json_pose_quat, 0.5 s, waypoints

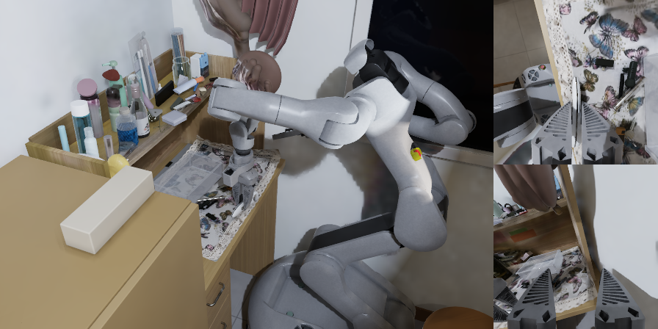R 327 -264 174, 91 0 -41, -12 -96 -27, 118. L 372 41 21, 1 0 -100, 97 -23 1, 21. Camera -124 1236 1090, 31 -77 -56, -93 -37 0
{"right": {"position": [0.327, -0.264, 0.174], "rotation": [0.081, -0.829, 0.125, -0.538], "gripper": 0.118}, "left": {"position": [0.372, 0.041, 0.021], "rotation": [0.001, 0.786, 0.619, 0.004], "gripper": 0.021}}

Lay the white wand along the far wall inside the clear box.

{"left": {"position": [0.372, 0.041, 0.037], "rotation": [0.000, 0.786, 0.618, 0.003], "gripper": 0.015}}
